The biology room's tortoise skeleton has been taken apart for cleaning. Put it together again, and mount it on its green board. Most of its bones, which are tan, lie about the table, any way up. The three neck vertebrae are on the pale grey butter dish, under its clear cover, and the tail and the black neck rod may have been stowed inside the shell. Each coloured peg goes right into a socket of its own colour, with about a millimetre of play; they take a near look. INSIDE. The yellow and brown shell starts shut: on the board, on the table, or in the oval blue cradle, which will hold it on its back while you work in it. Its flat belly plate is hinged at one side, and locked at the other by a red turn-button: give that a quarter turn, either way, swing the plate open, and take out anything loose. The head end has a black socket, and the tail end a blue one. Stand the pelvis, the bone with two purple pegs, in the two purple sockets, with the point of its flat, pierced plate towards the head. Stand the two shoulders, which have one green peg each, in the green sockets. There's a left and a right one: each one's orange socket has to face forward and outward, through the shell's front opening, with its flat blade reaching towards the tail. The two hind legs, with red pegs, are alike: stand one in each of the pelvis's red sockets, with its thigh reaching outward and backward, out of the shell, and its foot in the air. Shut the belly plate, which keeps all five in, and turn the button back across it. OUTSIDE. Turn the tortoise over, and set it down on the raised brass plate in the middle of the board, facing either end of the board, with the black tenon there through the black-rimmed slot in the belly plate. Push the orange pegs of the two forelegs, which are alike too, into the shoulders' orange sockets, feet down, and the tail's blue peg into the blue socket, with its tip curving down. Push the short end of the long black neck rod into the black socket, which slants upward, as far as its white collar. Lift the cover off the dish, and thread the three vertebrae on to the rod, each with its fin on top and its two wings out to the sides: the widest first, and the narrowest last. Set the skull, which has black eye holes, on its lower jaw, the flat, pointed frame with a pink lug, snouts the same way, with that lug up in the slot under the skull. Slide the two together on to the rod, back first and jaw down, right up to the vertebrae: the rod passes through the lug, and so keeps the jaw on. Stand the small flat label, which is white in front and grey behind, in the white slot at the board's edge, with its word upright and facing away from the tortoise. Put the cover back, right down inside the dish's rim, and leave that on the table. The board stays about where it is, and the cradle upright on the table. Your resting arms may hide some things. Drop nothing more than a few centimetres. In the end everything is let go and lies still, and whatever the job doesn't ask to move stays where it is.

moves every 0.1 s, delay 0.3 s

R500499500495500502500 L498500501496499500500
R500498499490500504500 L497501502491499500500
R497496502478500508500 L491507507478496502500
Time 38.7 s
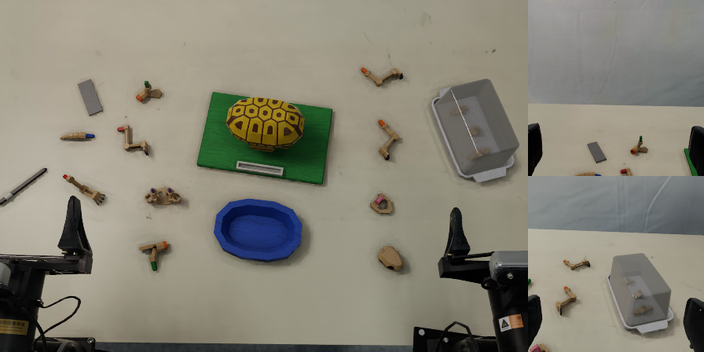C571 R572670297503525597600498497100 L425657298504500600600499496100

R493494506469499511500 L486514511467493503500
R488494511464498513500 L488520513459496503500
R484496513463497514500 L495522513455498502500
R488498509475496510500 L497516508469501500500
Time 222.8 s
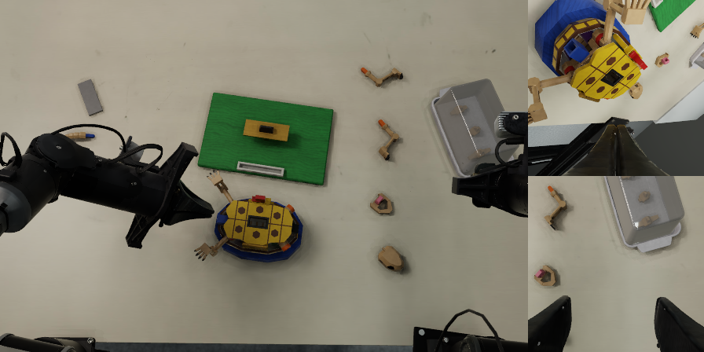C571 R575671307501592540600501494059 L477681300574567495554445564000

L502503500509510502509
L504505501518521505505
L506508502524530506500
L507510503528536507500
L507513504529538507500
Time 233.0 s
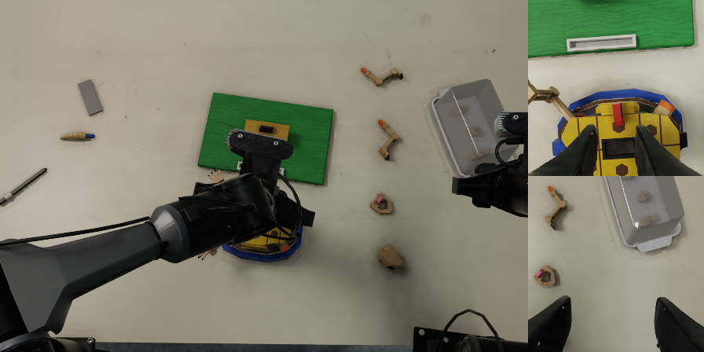C571 R575671307501592540600501494059 L494690305506595530595504469031

L487506491491548504518
L490505492493549500509
L492505492494549498500
L494506493496544496515
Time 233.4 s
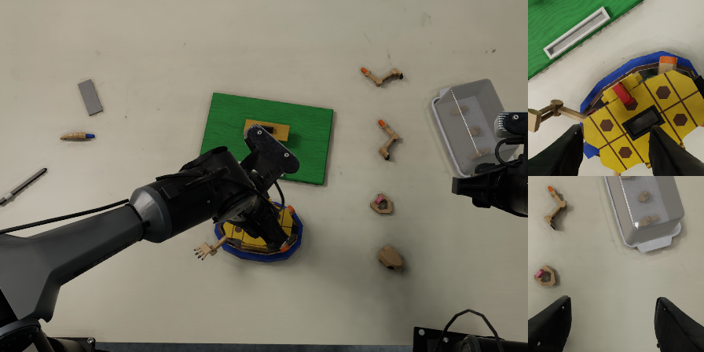C571 R575671307501592540600501494059 L490691304509598516567506426050

L495507494498540495515
L496509496499533494526
L497511497500528494519
L497512498501521495522
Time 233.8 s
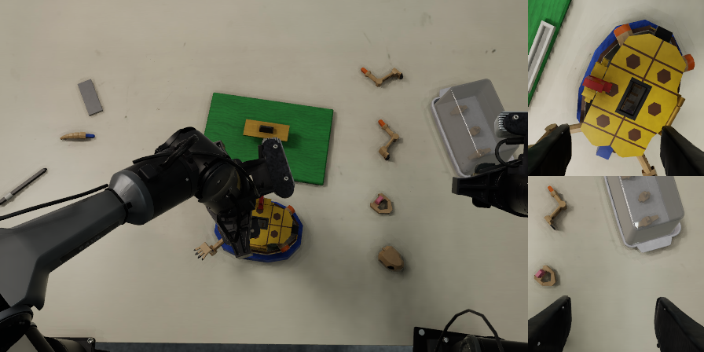C571 R575671307501592540600501494059 L488692302518598503520499402064

L498513500501516496514
L498511502501508497507
L498509503500503499500
L498508502
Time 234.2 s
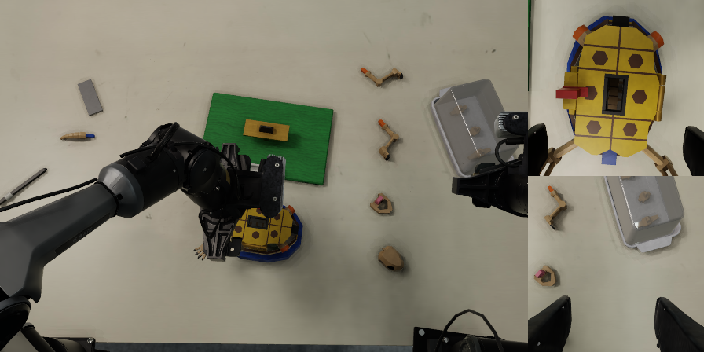C571 R575671307501592540600501494059 L488694300524597496488499401095

L498508502
L498508502
L497507502
L498506501
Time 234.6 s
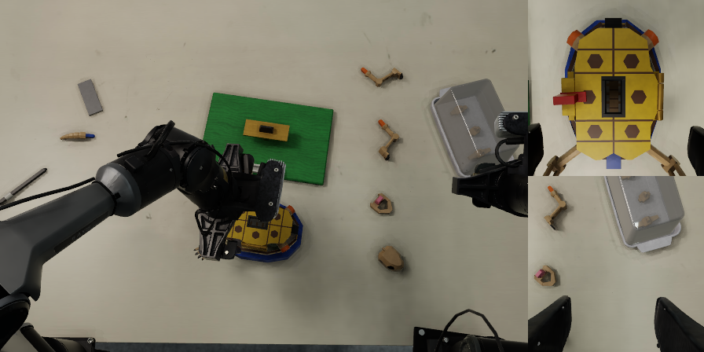C571 R575671307501592540600501494059 L488694300526596495482500402098

L498504500
L499503500
hold
hold
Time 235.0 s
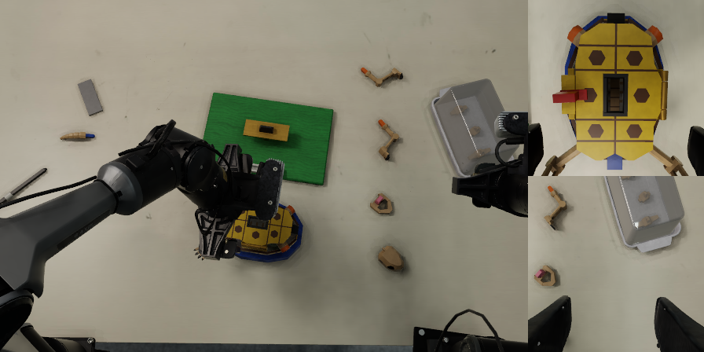C571 R575671307501592540600501494059 L487696301525597495483499401098

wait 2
L502507500
L504514499
L507523499
L508528499
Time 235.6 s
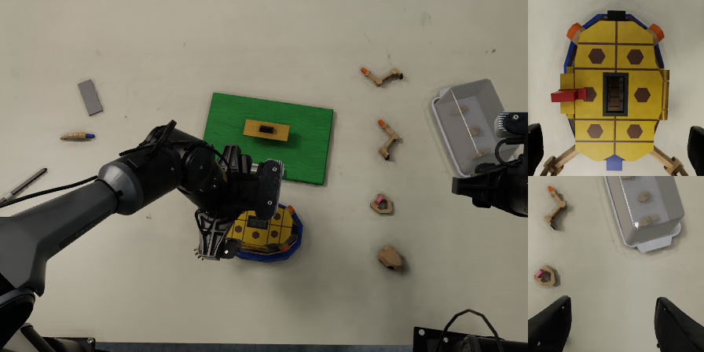C571 R575671307501592540600501494059 L487696301525597495483499401098

L509526498
L509523498501501499500
L507513498
L505506498
